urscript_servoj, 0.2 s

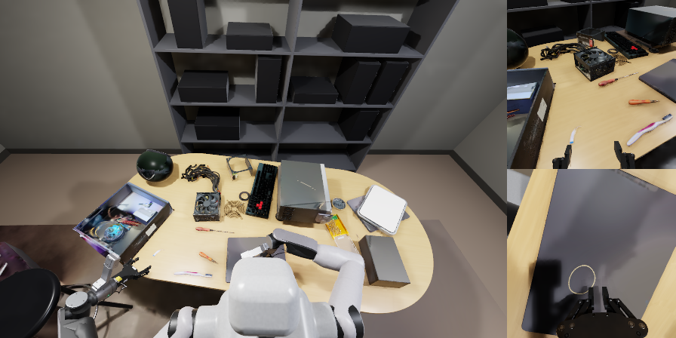R joints 53 36 -76 -112 -21 53 77, 323 -39 49, 6 15 -99, 95 30 11, 13. L joints 63 47 -59 -90 -40 3 -65, 268 527 148, 72 -41 -56, -51 -86 -2, 70. Camera -67 59 1172, 67 -5 -74, -3 -100 3
servoj([0.9195, 0.6228, -1.3291, -1.9471, -0.3611, 0.9185, 1.3471]) # right
rq_move(207) # right
servoj([1.0974, 0.8155, -1.0221, -1.5773, -0.7026, 0.0500, -1.1350]) # left
rq_move(0) # left

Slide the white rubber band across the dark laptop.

servoj([0.9571, 0.5853, -1.3667, -1.9207, -0.3783, 0.9307, 1.3841]) # right
rq_move(208) # right
